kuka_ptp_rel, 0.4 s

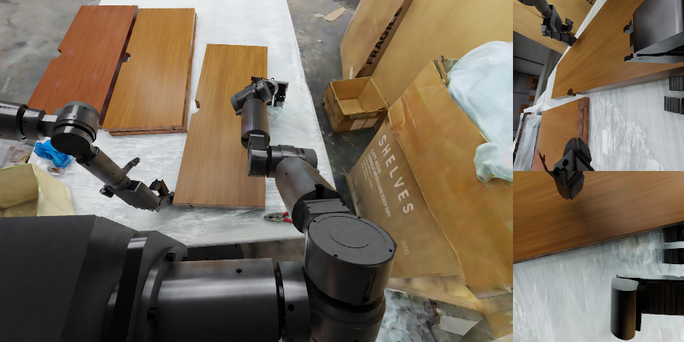R joints -42 94 97 -30 142 -30 -147, 663 -377 65, -34 27 -90, -55 72 43, 124, tips -61 -27 152, -101 -168 146, -77 -188 143, -6 -90 62. L joints -31 119 -151 73 -148 -55 -61, 342 19 108, 96 -3 -28, -25 -56 -79, 124, tips -61 50 146, -93 189 127, -73 217 120, -11 105 32. Camera 27 -297 758, 44 -4 -90, -4 -100 2

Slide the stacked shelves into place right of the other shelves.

R: PTP_REL {A1 -0.36, A2 -0.87, A3 -1.71, A4 2.51, A5 -3.42, A6 5.56, A7 4.37}
R: GRIP(124.0)
R: SET_index({index_x 1.5, index_y 2.1, index_z 0.3})
L: PTP_REL {A1 0.13, A2 2.27, A3 0.21, A4 -2.95, A5 -1.12, A6 -0.46, A7 -2.24}
L: GRIP(124.2)
